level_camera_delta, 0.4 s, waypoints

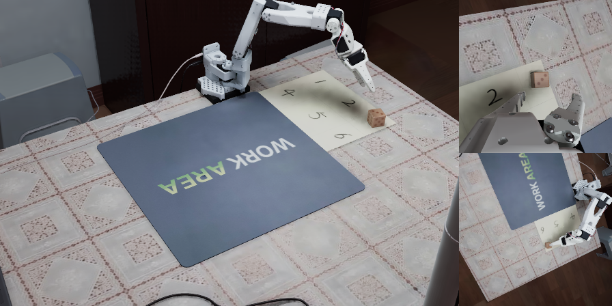R 283 765 1195, 45 88 -16, 17 -26 -95, 57. Camera 855, 0 62 78, 100 0 0

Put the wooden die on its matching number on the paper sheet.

R496495501500500499501
